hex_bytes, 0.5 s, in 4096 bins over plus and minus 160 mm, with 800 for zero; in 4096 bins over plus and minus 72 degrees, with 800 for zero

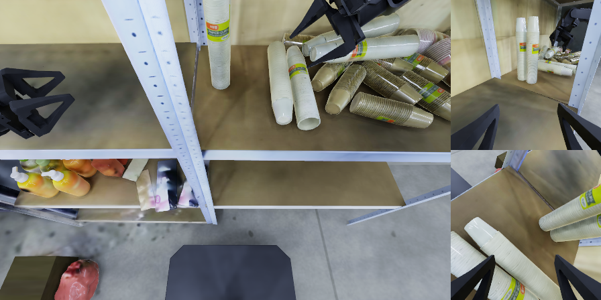R 163 258 388, -74 67 -10, -52 -48 71, 68. L -302 262 280, 82 -1 57, 57 0 -82, 67. Base. Camera 406, 0 87 49, 100 0 0

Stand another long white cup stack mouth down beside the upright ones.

6308678E69DA68755A51A800800800800800800515800800800
